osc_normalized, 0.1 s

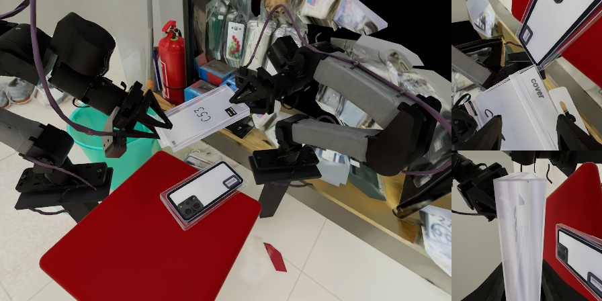R 11 -128 536, -28 94 -21, 7 -20 -98, 22. L -46 43 525, -16 -78 -61, 25 56 -79, 41. Camera -415 2 861, 65 -18 -74, -18 -98 9

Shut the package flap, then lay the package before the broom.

[0.000, 0.000, 0.000, 0.000, 0.000, 0.000, 0.65, -0.012, 0.021, -0.013, 0.002, 0.000, -0.009, 0.10]
